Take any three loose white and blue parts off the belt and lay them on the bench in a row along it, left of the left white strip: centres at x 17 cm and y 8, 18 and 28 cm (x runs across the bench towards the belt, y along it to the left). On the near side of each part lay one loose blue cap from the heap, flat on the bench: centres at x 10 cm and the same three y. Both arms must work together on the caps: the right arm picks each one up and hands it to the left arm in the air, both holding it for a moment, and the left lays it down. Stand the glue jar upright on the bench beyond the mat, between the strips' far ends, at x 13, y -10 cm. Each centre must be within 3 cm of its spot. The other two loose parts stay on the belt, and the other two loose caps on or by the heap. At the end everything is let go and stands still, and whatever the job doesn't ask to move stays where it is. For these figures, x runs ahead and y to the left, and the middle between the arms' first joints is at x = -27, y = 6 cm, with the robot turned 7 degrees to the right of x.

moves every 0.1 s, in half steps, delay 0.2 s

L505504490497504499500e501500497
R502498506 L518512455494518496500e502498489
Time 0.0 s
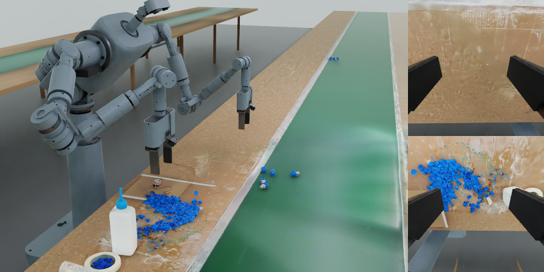C520 R463662601500600502464501407088e398620556 L548689786500600499467499406088e487666813

R502498506 L531524416491534493500e504496475
L541534380486548490500e504494464
L543542350483558487500e503492456
L538542331482562481500e502492452
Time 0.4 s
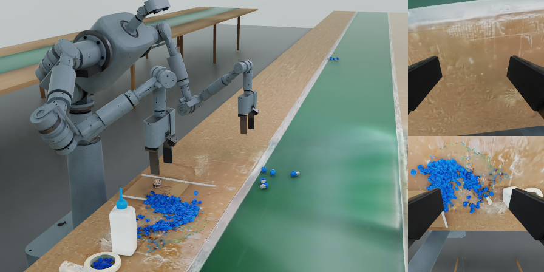C520 R463662601500600501464501407088e397620556 L554695771503600492446495416088e487666809

L530540319482564479500e501490451
L518536317481564477500e502488448
L507530323483562476500e501488451
L498524343485554478500e502486454
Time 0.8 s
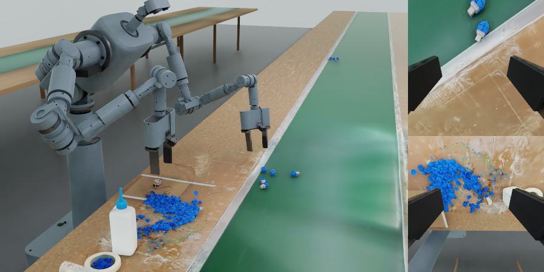C520 R463662601500600502465501407088e398620556 L562705733511596474412497453088e487664799

L495516363488546479500e501488461
L493512400492534484500e502490471
L495504440494520489500e500494483
L497498475499506496500e500498494
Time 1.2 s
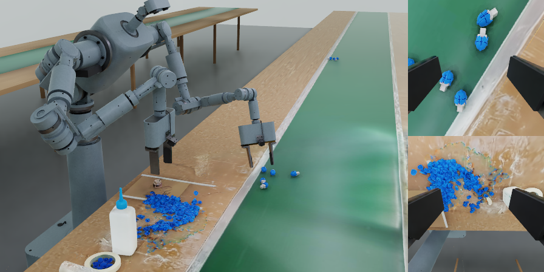C520 R463662601500600502465501406088e398620556 L561709705514591461401509486088e487662792

L497498492
L499496496
L501496497
L501498497
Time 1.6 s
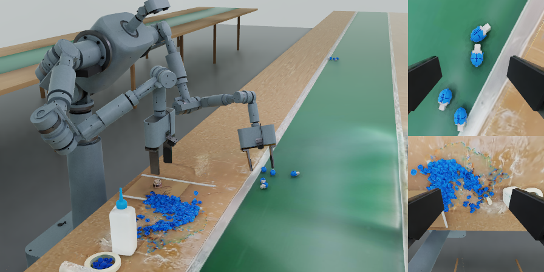C520 R463662601500600502465501406088e398621556 L561709702514591460401510489088e487661790

L499498496
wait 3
R503504508e503502503
R508516527503496501500e514508510
R514532555505490502500e528516518
R517546581505484502500e542522527
R517556605508480504500e554526536
R511564624508476504500e561528544
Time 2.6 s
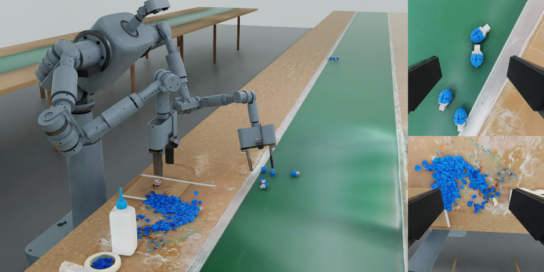C520 R465668612499600504471504404088e404624560 L561709702514591460401510489088e487661790

R505568637506472504500e570526551
R497570648503468503500e577522559
R482570649501464502500e579518565
R473568642500464500500e575512566
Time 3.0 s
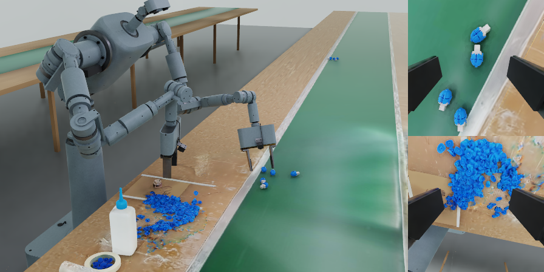C520 R467683640495600508491508401088e417629570 L561709702514591460401510489088e487661790

R466566634497462497500e574506569
R458562618496462495500e570502568
R454558602496462495500e563496567
R456552582494466496500e558492564
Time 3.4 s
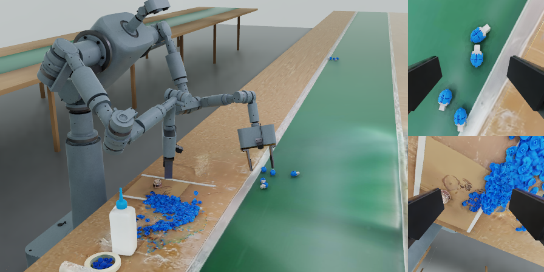C520 R460698669495600505519506402088e433631584 L561709702514591460401510489088e487661790

R461544563493470494500e549490559
R468536548495474493500e539490548
R478526532496482495500e528492535
R488516515497490499500e516496520
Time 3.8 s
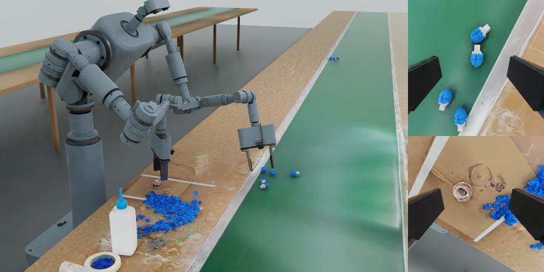C520 R452708683499600501540501409088e443630595 L561709702514591460401510489088e487661790

R495506504e505498507
hold
hold
hold
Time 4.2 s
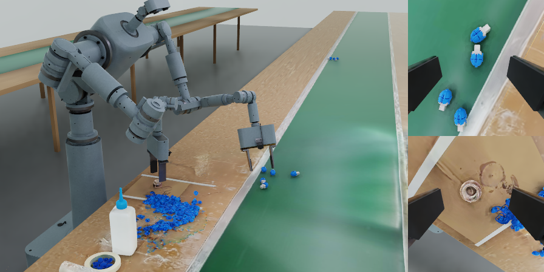C520 R451710685500600500544500410088e445629599 L561709702514591460401510489088e487661790

hold
R498508505500500500473 L501508497500502500460
R496516508500500500473 L502516493503502501460
R495518508500500500488 L501516491504502501469
R494516507 L502512493504502499487e519492506
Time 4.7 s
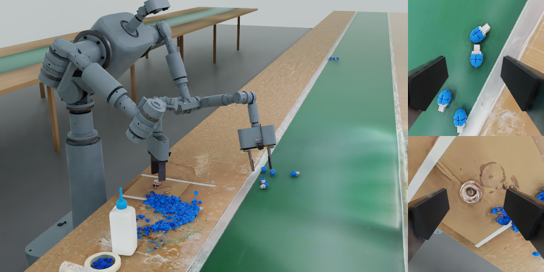C520 R451711686500600500544500410065e445629599 L561711701513591461401510489052e488661790

R496514506 L502512493503502501495e521492510
R498512505 L502512495
R498510505 L503510497504502499500
R499510503 L501510496
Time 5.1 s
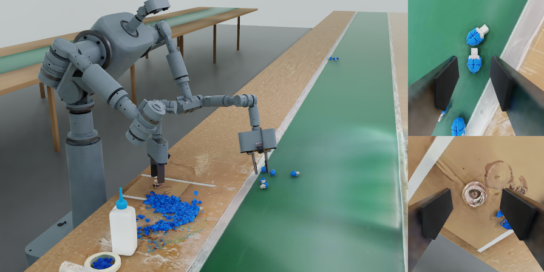C520 R450714687500600500544500410064e445631600 L561713699512592462401510491041e490659789

R498510501 L501508496
R499508498 L501508496
R499508498 L501508497503502501500e515492505
R499508498 L499508498e515492505
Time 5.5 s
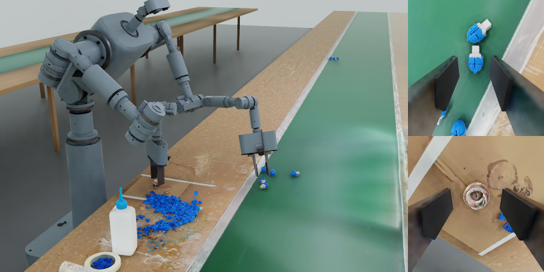C520 R450716688500600500544500410064e445632601 L561716699512592464401510492041e492658789

R499506498 L501504496
R500504500 L502506499
R500504500 L500506500502500499500
R500506500 L499504498
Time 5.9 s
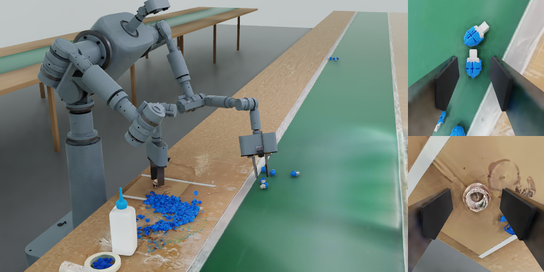C520 R450717688500600500544500410064e444633601 L561717697511593464401510493041e493657789

R499506498 L499504498
R499504498 L499504498503500501500
R500504500 L501504497
R500504500 L501504497
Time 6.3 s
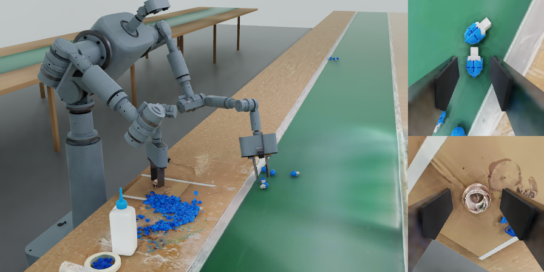C520 R450718688500600500544500410064e444633601 L561718698512593465401510493041e493657789

R499504498 L499504498
R499504498 L499504498502502499500
R499506498 L501504497e510496503
R500504500 L501504497
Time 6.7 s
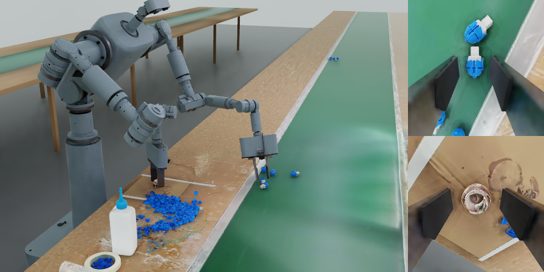C520 R450719687500600500544500410064e444633601 L561719698511594467401510493040e494656788

R500504500 L502504499
hold
hold
hold
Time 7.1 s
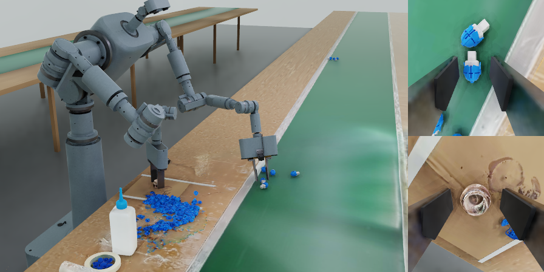C520 R450720687500600500544500410064e443634601 L561720696511594466401510495040e494656788

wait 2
R500500500500500500469 L500500500500500500478
R500500500500500500469 L500500500500500500478
R500500500500500500485 L500502500500500500493
R500500500500500500495 L500500500500500500495
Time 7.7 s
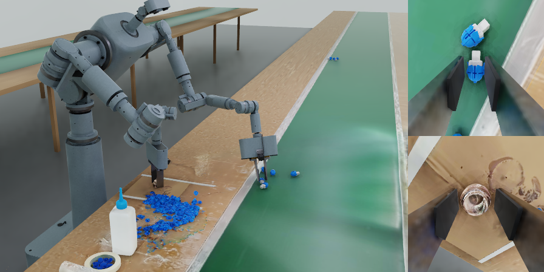C520 R450720687500600500544500410038e443634601 L561720696511594466401510495024e494656788

R500500500500500500495 L498500501500500500495
R499500498500500500495 L500500500500500500495
R500462500500500500505 L500470500500500500505
R500426500 L500440500
R530414489 L490430521
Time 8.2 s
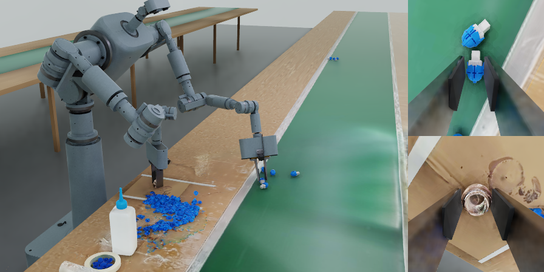C520 R449718687499600499545500411038e444631600 L561717696511594467401510494024e495656789

R559414476 L479430542
R539450484 L487460524
R511488496 L498492505
hold
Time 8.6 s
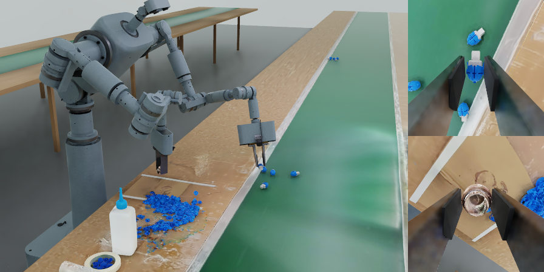C520 R457701684500600500544500410038e448625598 L559704701512593466401511494024e495657791

hold
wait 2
L497506514500502500500e500504513
L490522553501510502500e495520551
L476540598500518500500e486536597
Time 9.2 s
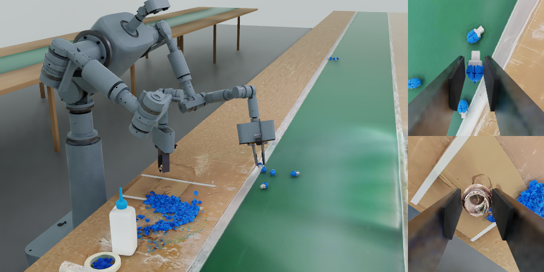C520 R457701684500600500544500410038e448623598 L558704702512593466401511494024e494658796

L458550635500524500500e474542639
L440552661502532499500e467536665
L422536665501538497500e460520676
L406524656502540499500e457504669
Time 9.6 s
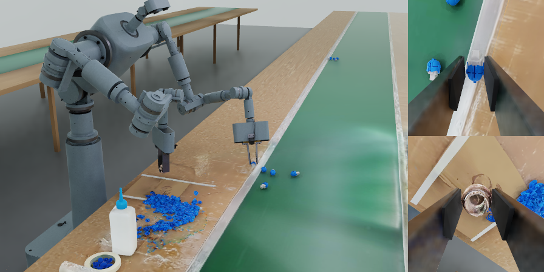C520 R457701684500600500544500410038e448623598 L550713728505593464402511514024e490664819

L403510629503538501500e461490644
L416502601503532501500e469482614
L448500562502520499500e482484568
L479500523500508500500e493494526
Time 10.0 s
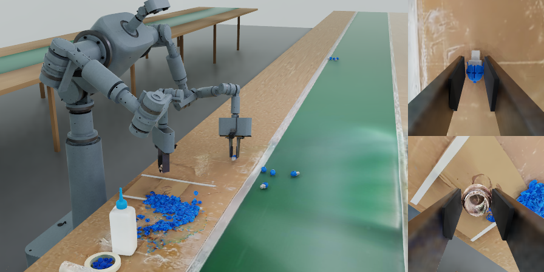C520 R457701684500600500544500410038e448623598 L530715755495593465410511541024e483665847

L496502506
hold
hold
hold
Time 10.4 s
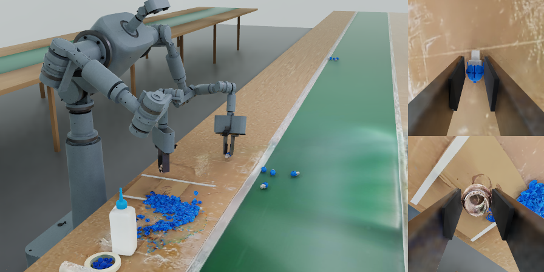C520 R457701684500600500544500410038e448623598 L528715759494594465411511545024e481663854

R506504500e500500500
R524510496500496500500e502498499
R543518491500490500500e501496497
R562528484499488503500e501494497
R578532474499486503500e503492497
R586534466501484502500e502492495
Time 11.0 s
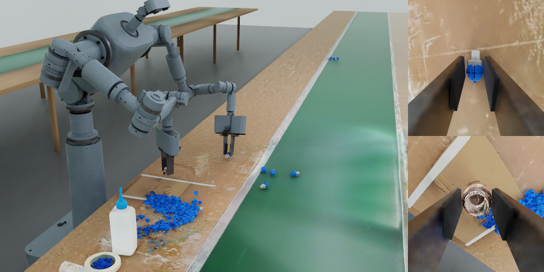C520 R465706682499600499550500414038e448623597 L528715759494594465411511545024e481663854

R592534460500486500500e501492496
R590532454499486498500e502492495
R582530451499486498500e501492496
R568524454499490498500e501494496
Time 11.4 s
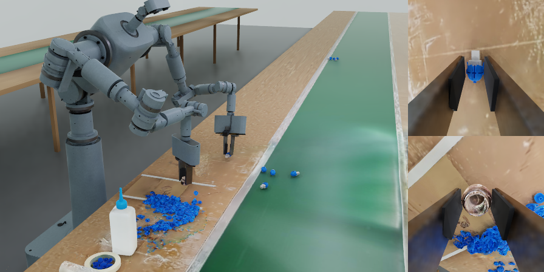C520 R482712675499600500560501420038e449621596 L528715759494594465411511545024e481663854

R553518464500492500500e501494497
R532510476e502496499
R512504491e499498498
hold
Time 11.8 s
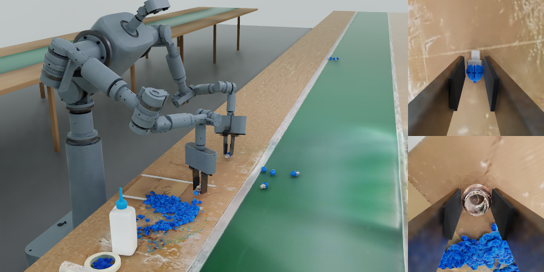C520 R496717666499600499566500425038e449620596 L528715759494594465411511545024e481663854

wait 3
R500502500 L500502500
R500504500 L499504498
R500504500 L499504498
R500504500 L500504500
R500506500 L500506500
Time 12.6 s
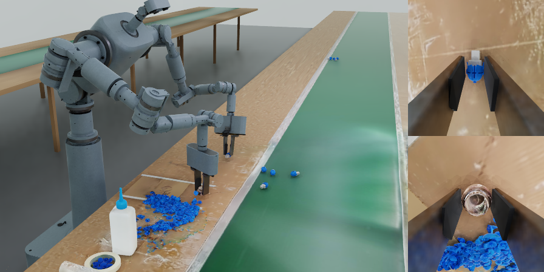C520 R496718666499600499566500425038e449620596 L528716759494593465411511545024e481663854

R498506501 L498506501
R498504501 L497504499
R498504501 L499504498
R500506500 L500506500
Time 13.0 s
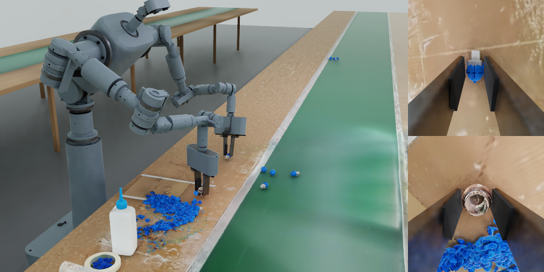C520 R496718666499600500566500425038e449620596 L527717759494593465411511545024e481663854

R500506500 L500506500
R498506501 L500504500
R500504500 L500502500
hold
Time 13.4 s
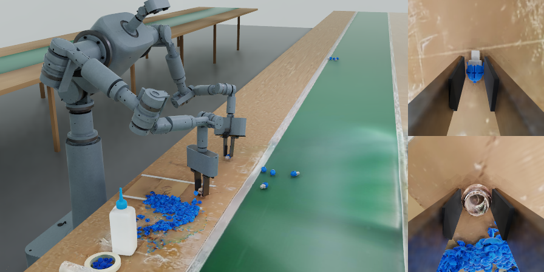C520 R496719666499600500566500425038e449621596 L527718759494593465411511545024e481663854

hold
hold
hold
R500500500500500500524 L500500500500500500516
R500500500500500500524 L500502500500500500516
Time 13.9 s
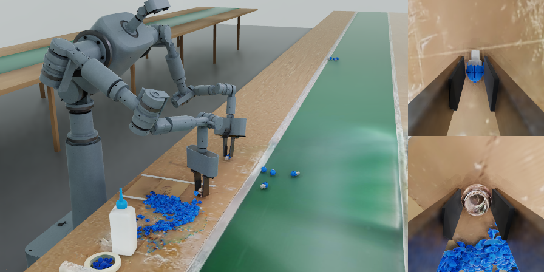C520 R496720666499600500566500424038e449621596 L527718759494593465411511545024e480664854

R498500501500500500511 L500502500500500500505
hold
hold
hold
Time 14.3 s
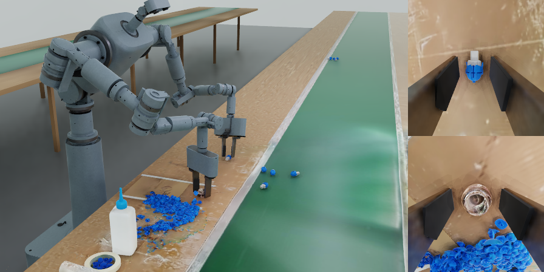C520 R496720666499600500566500424061e449620595 L527718759494593465411511544040e481663853

R500458500 L500470500
R500416500 L500440500
R506420481 L515432482
R506440464 L529438468
R504468475 L520466480
R502492493 L508490493
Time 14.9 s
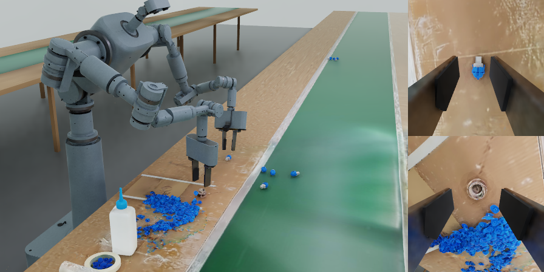C520 R496705663499600499566500425061e449615592 L530706756494593465411511545040e485662852

hold
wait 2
L515502495502494499500e502504487
L554512480503480497500e504512454
L596522460506466493500e508520412
